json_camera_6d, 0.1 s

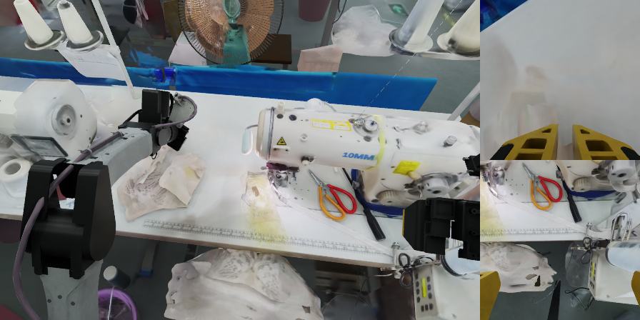R 288 91 366, 7 12 99, 99 10 -8, 94. L -185 -91 807, 7 -17 98, 84 54 3, 9. Camera 670, 0 -59 -80
{"right": {"position": [0.288, 0.091, 0.366], "rotation": [0.113, -0.987, 0.113, 0.991, 0.104, -0.085], "gripper": 0.094}, "left": {"position": [-0.185, -0.091, 0.807], "rotation": [0.538, -0.822, -0.185, 0.840, 0.542, 0.033], "gripper": 0.009}}

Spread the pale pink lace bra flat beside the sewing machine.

{"right": {"position": [0.288, 0.090, 0.366], "rotation": [0.113, -0.987, 0.112, 0.991, 0.104, -0.085], "gripper": 0.094}, "left": {"position": [-0.184, -0.090, 0.796], "rotation": [0.518, -0.835, -0.185, 0.849, 0.529, -0.010], "gripper": 0.004}}
